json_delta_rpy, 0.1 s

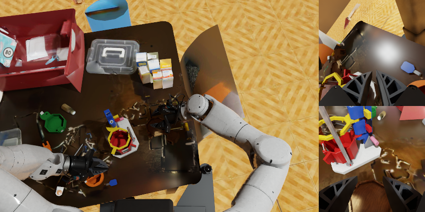R 447 1 106, 2 76 -65, 100 -6 -4, 43. L 231 200 128, 5 -75 -66, -72 44 -55, 17. Camera 69 -40 1194, 38 2 -92, 1 -100 -1

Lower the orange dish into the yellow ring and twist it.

{"right": {"grip": 0.47}, "left": {"position": {"x": -12.4, "y": 10.4, "z": -10.0}, "rotation": {"roll": 5.1, "pitch": -1.1, "yaw": -7.0}, "grip": 0.18}}
